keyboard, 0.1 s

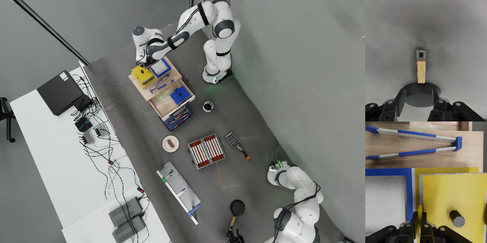R -259 1183 619, -6 99 -12, -79 -12 -60, 7. L 393 1395 -592, 22 82 53, -93 1 36, 42. Camera 1479, 0 99 17, 100 0 0

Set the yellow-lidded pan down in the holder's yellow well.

R> d1 w2 x7
